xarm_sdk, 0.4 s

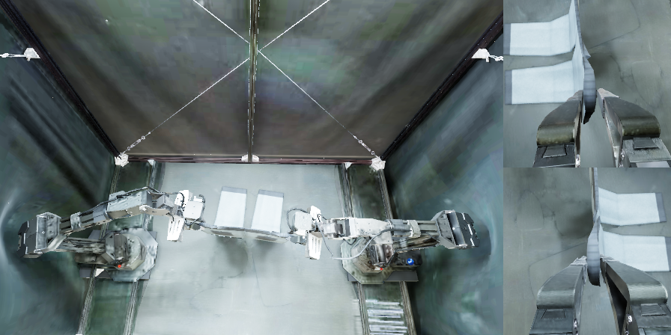R 9 -122 301, 8 69 -72, 99 -13 -2, 10. L 42 154 304, -7 -61 -79, -99 12 0, 11. Camera -225 13 1247, 45 -1 -89, 1 -100 2
right.set_servo_cartesian([9.3, -121.9, 301.1, -178.7, -44.3, 81.7])
right.set_gripper_position(144)
left.set_servo_cartesian([41.5, 153.6, 303.9, -179.7, -38.1, -97.0])
left.set_gripper_position(158)

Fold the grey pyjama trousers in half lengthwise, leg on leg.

right.set_servo_cartesian([-36.4, -114.9, 252.9, -180.0, -42.2, 83.3])
right.set_gripper_position(0)
left.set_servo_cartesian([-4.3, 157.6, 254.5, -179.4, -35.9, -97.2])
left.set_gripper_position(0)
